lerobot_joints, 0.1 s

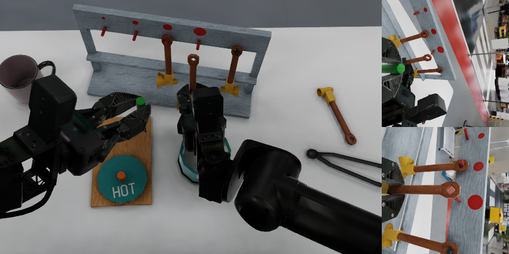R joints -41 -31 72 -98 -64 8 -55, 574 -33 114, 90 11 -42, 12 -99 0, 13. L joints -49 71 -61 -136 79 24 20, 454 59 268, 64 -62 -45, -69 -72 2, 15. Camera 147 2 865, 41 -4 -91, -2 -100 3
{"right_j1.pos": -41.0, "right_j2.pos": -31.1, "right_j3.pos": 71.6, "right_j4.pos": -98.2, "right_j5.pos": -63.9, "right_j6.pos": 7.6, "right_j7.pos": -55.2, "right_grip.pos": 14, "left_j1.pos": -49.4, "left_j2.pos": 70.5, "left_j3.pos": -61.3, "left_j4.pos": -136.0, "left_j5.pos": 78.8, "left_j6.pos": 24.5, "left_j7.pos": 19.9, "left_grip.pos": 15}

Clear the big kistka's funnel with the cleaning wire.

{"right_j1.pos": -40.6, "right_j2.pos": -29.6, "right_j3.pos": 70.3, "right_j4.pos": -96.5, "right_j5.pos": -65.6, "right_j6.pos": 6.6, "right_j7.pos": -55.5, "right_grip.pos": 0, "left_j1.pos": -49.4, "left_j2.pos": 70.5, "left_j3.pos": -61.3, "left_j4.pos": -136.0, "left_j5.pos": 78.8, "left_j6.pos": 24.5, "left_j7.pos": 19.9, "left_grip.pos": 0}
